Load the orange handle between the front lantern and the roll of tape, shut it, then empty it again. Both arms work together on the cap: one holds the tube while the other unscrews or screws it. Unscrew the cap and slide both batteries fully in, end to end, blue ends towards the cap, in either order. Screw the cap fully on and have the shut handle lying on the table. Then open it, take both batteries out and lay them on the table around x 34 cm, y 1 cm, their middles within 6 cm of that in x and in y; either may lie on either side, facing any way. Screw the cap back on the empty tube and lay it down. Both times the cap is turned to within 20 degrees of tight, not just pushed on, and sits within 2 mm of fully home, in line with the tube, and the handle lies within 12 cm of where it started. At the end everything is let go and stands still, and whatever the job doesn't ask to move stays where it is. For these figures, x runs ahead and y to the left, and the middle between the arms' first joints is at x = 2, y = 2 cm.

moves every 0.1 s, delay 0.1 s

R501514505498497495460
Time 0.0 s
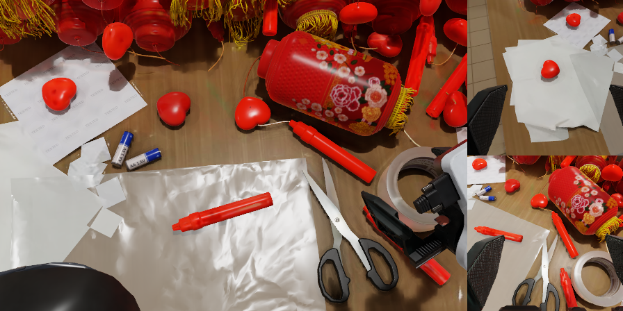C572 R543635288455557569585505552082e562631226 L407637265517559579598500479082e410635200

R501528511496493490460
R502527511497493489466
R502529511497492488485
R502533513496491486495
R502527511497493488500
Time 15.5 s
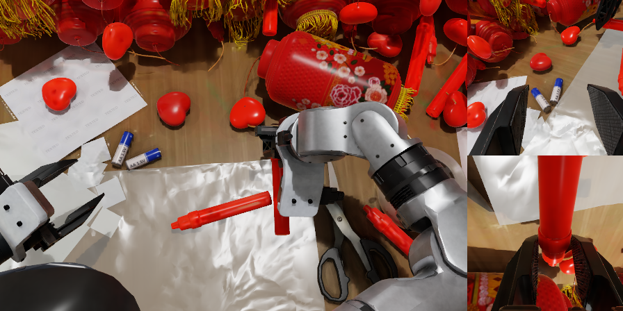C572 R517685312476594524403476499024e554634268 L462661295566536566561524425046e405645227

R491492507501521507490
R492493506501521507490
R492493506501521507490
R491493506501522507490
R492493506501522507490
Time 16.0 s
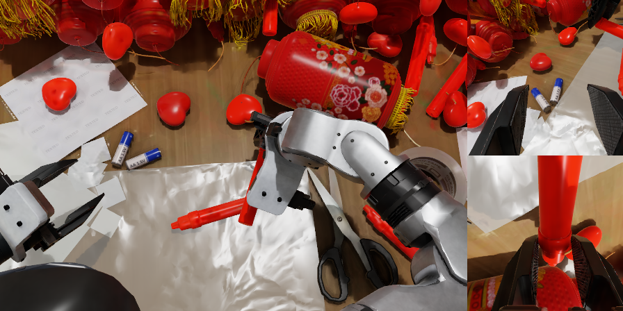C572 R514683314478592532410468530024e555636266 L462661295566536566561524425046e405645227

R493493506501522507490
R494494506501522507490
R495495505501514505490
R497495505501514504490
R497495505501516504490
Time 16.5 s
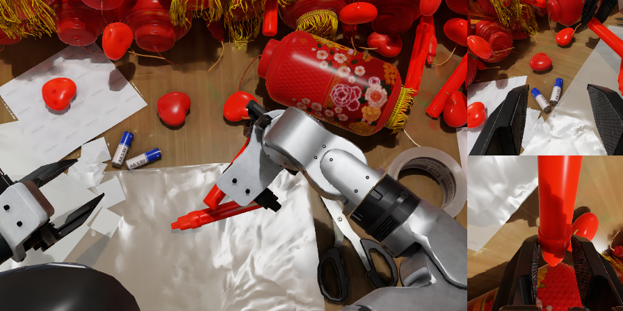C572 R511682315480590538426461554024e553641266 L462661295566536566561524425046e405645227

R496495504502513504490
R497495505502514503490
R497495506502516503490
R497495505502513503490
R500496504502507501490
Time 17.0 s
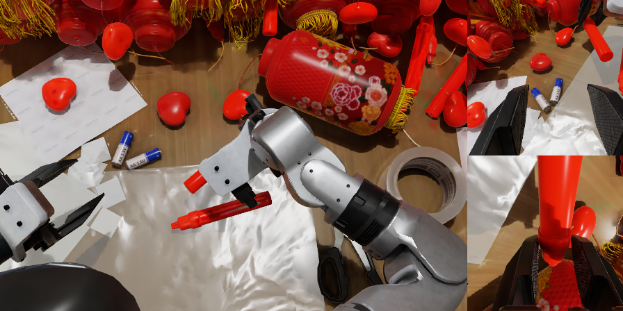C572 R509681316483590541442457569024e551644267 L462661295566536566561524425046e405645227

R500496502
R499497502
R498497502
R498497502
R498497502
R499497502
R499497502
R499497502
R499497502
R499497502
R499497502
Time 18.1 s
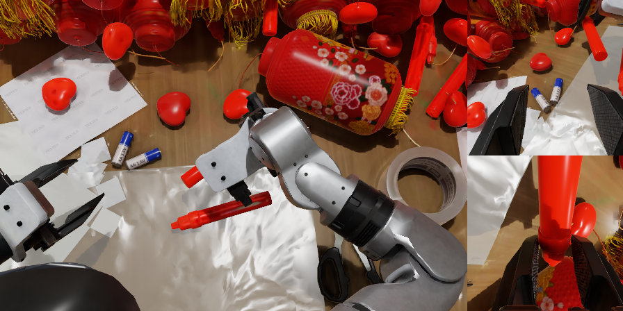C572 R509681317485589542445457571024e550645267 L462661295566536566561524425046e405645227

R499498501
hold
hold
hold
L502503502500499500500e501503501
L507509505499497499500e505511506
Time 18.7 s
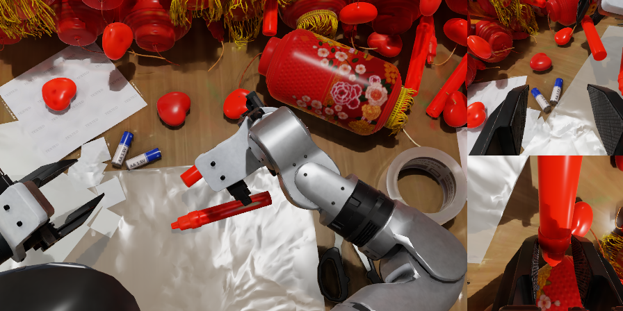C572 R509680317485589543444456571024e550645267 L462661295566536566561524425046e405646228

L516517508498496497500e511522512
L527524509497496498500e518529519
L538528507497497500500e523531525
L546528502498500503500e527528528
L548524496499503504500e528523527
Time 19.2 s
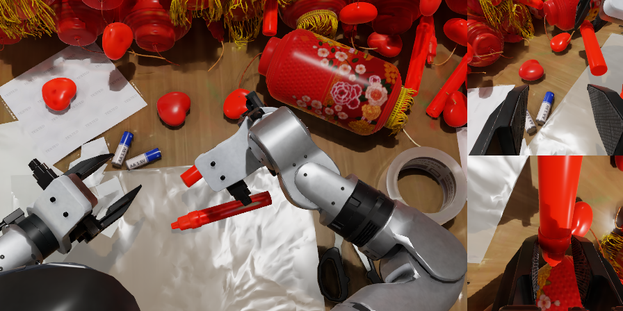C572 R509680317485589543444456571024e550645267 L474667299565533568565520427046e411655235

L542518493501504505500e524516522
L529512493501503505500e517509515
L514507496501501504500e508504507
L504504498
L502501499
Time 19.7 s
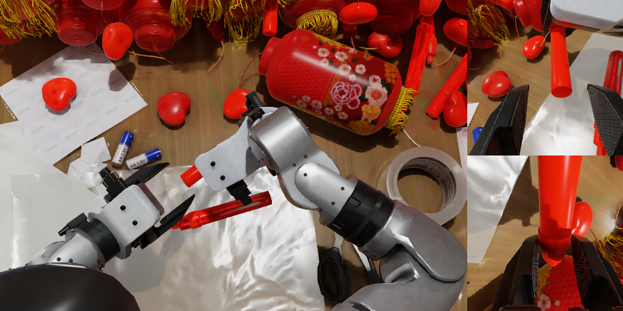C572 R509680317485589543444456571024e550645267 L487672297566537566562524425046e420662243

L502499499
L502499499
L503499499
L503499499
L503499499
L502499499
L502499499
L502499499
L502499499
L502499499
L502499499
L508503504501503498500
L515508508501505497500
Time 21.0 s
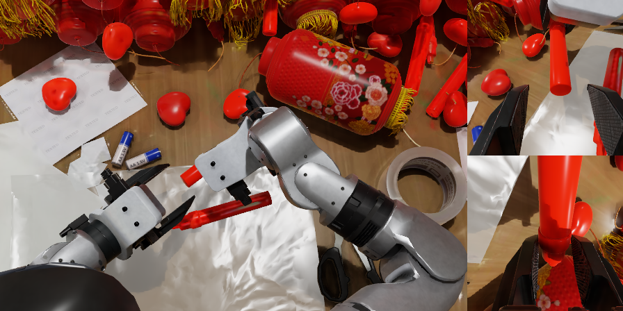C572 R509680317485589543444456571024e550645267 L488673297566537566561525425046e420662243

L518510513501504498500
L517508513
L513506510
L507504505500500500460
Re502495502 L503501501500500500460
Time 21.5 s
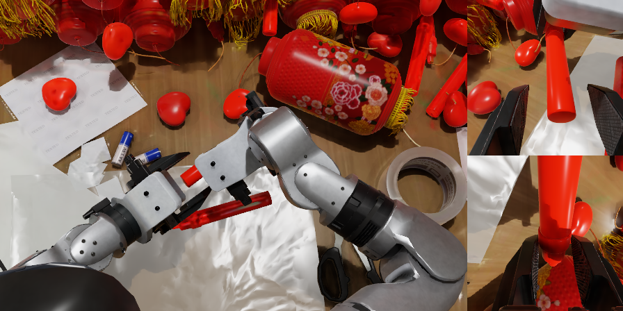C572 R509680317485589543444456571024e550645267 L493677302568536564559524423038e424663247

Re501495502 L502499500501501499470
L503498499500501499481
L503498499500501499481
L503498498500501499481
R499500501503500504490 L503498498494501495490
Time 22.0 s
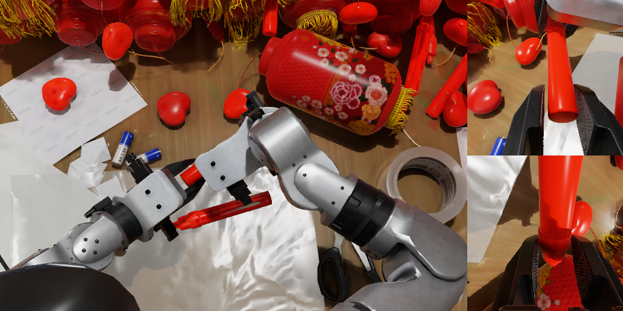C572 R509680317485589544444456570024e551644267 L493677303568536564560524423020e425663247

R499499501507500507490 L503498498488500490490
R499498501510501509490 L502498498484499486490
R499497502512501509490 L502497499483499485490
R499496502512501510490 L502496500483499485490
R499496502513501509490 L503496500483499485490
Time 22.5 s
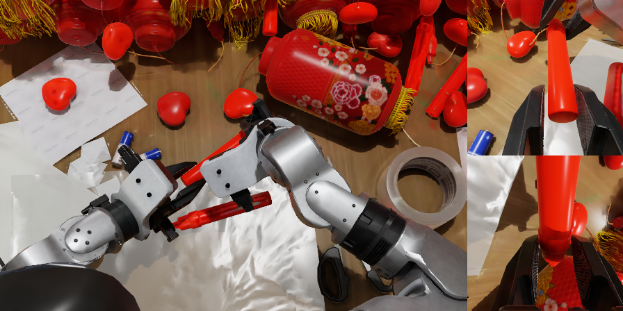C572 R509681317476582553451443566024e553646262 L493678302572537558562502422020e426664246

R498496502512501509490 L502496500483499485490
R498496502512501509490 L502496500483499485490
R498497502512501510490 L502496500483499485490
R498497501512500509490 L502497499483499485490
R499497501512500509490 L502497499483499485490
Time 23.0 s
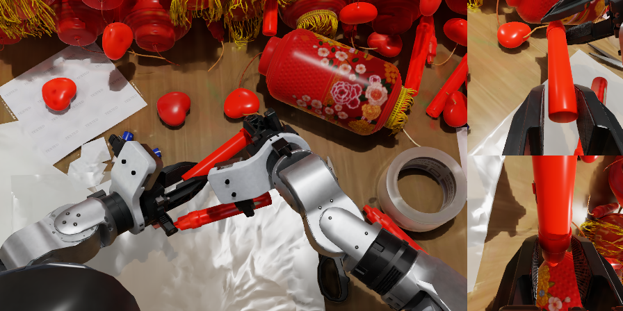C572 R509680318467567567463426556024e555648254 L494677302578535551562470427020e428666246

R499497500512500509490 L502496499483499485490
R499498500511501509490 L502497499482499485490
R499498500511501509490 L501497499482499485490
R498499500507500506490 L498497496488499490490
R497500499504499503490 L495497494494500494490
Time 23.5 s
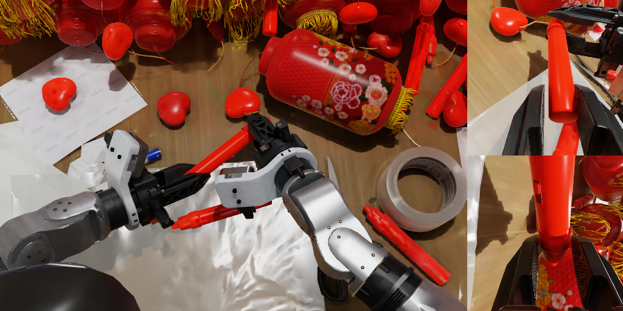C572 R509679319461550578476413544024e556650248 L494677302584530545554441440020e429667245

R498500498 L495497492498501497490
R499501498 L497497494
R499502498 L498497494
R499502498 L499496494
R499502497 L498496493
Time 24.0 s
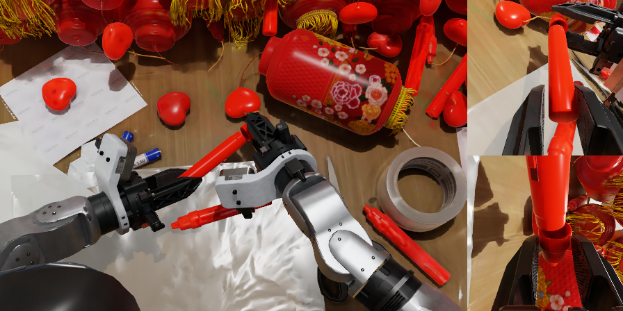C572 R509679319460547579478412541024e556651247 L491677301584530545553438442020e428667243

R499502498 L498496493
R499502497 L498495493
R499502497 L500495495
R499502497 L502495496
R499502497 L503496497
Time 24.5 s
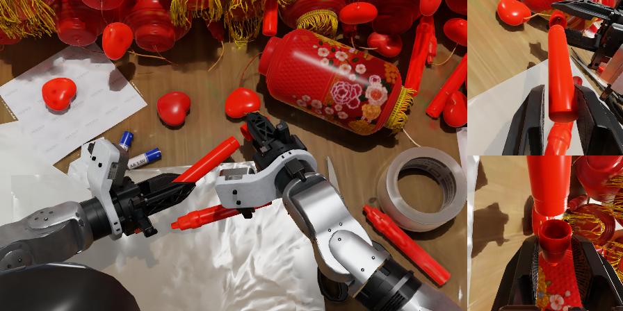C572 R509679319460547579478412541024e556651247 L489677299584530545553438442020e426667242

R499502497 L503497497
R499501498 L503497497
L503497497
L503497497
L503497497
L503497497
L502497498
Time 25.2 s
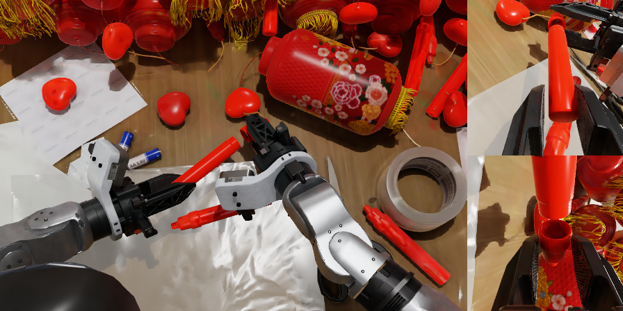C572 R509679318460547579477412541024e556651247 L490676299585530545552438442020e426667241

L502498499
L501499499
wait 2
R501502499496498495490 L489492492505499498490
R503505498492496490490 L478486485510498497490
R504506497491496489490 L474481483513497496490
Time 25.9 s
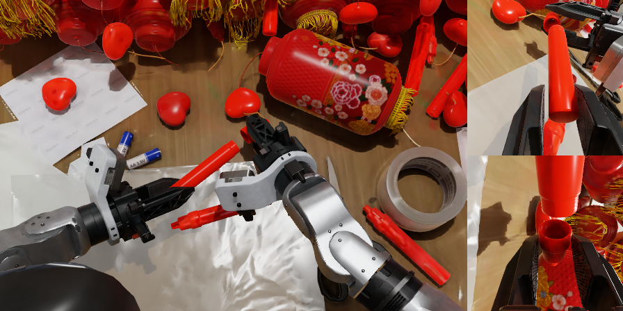C572 R509679318460550577474413542024e556650247 L488676296585527545551437441020e425666238

R504507496490496489490 L474476484515497495490
R504507496489496489490 L472475483515497495490
R504506496489496489490 L472477485515497496490
R505508495489496489490 L472477485515496496490
R507509496489496488490 L471477484515496497490
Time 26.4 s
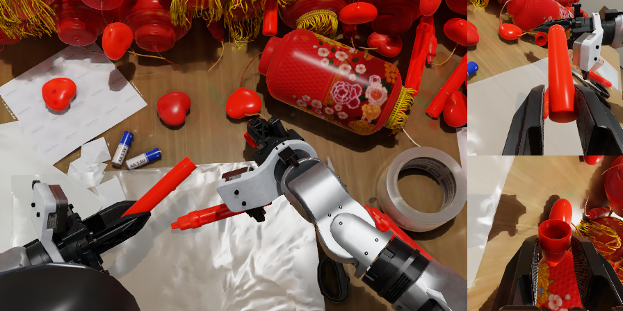C572 R510681317465566567455426550024e557646253 L476668288584513553550445433020e418662222

R507508496490497488490 L471478484514496497490
R507508496489497488490 L471478484515495497490
R507508496489497488490 L469478482515495497490
R508507497489497488490 L470480483514495499490
R508508496489497488490 L470480483515495499490
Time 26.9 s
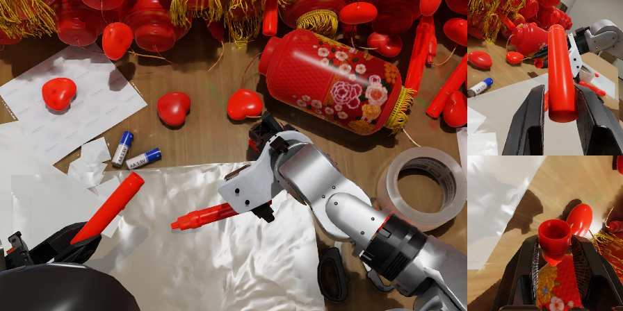C572 R512683316474580555439443555024e556643258 L463660279580497560552455428020e417656206

R509508496489497487490 L469480482514494499490
R508507496489497488490 L470483482513494499490
R509508495488497486490 L480489490508496500490
R509509495486496484490 L490495497504498500490
R509515495487496484490 L496501499
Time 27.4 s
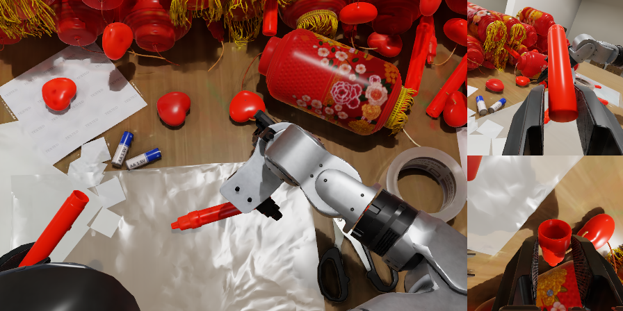C572 R515686314488590541426464557024e554641264 L453652272576484563556468424020e420651197

R510520495487497485490 L497503499
R509515496492499491514 L497503500
R507506500496500495512 L497503500
R507506497497501497509 L497503500
R508507496496502497500 L498503500
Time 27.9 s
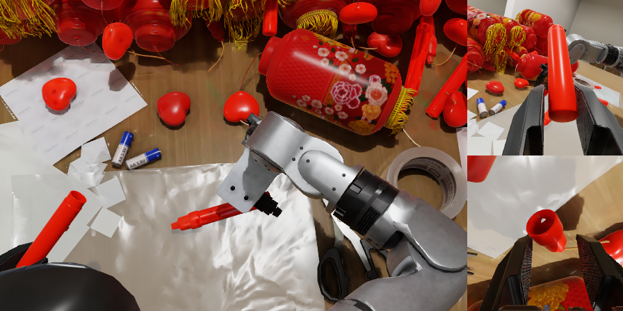C572 R515689314497595532419479554034e551642269 L452651272576484563556469423020e420651197

R507507496497502498500 L498503500
R508507496497502498500 L498503500
R507492495494506504500 L498504500
R506477495491509510500 L498504500
R503477496492508510500 L498503500
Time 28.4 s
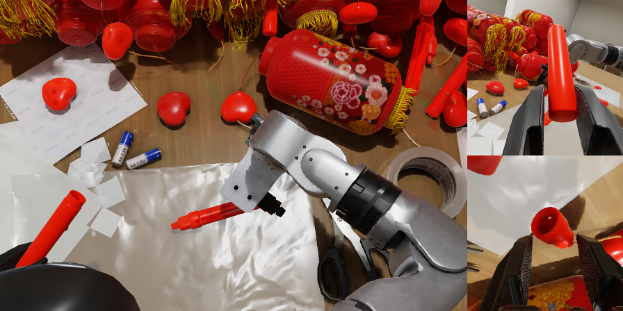C572 R517688313498596529420481557034e551641269 L452651272576483563556469423020e420651197

R488474500493507513500 L498504500
R479473501492509514500 L498503500
R468479501490511517500e491493515 L498503500
R462489499489512517500e488497516 L498503500
R475497498491509511500 L498503500
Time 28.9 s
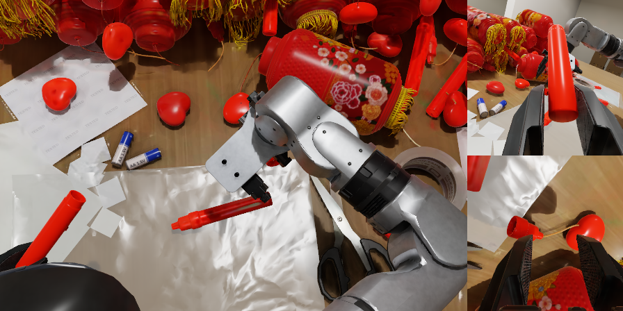C572 R509678312481597519432474569034e550638271 L452651272576483563556469423020e420651197

R475501498491509511500 L498503500
R469500500490510512500 L498503500
R474498501493508510500 L499503500
R478498502492508509500e490497510
R478499501492507508500e490495510
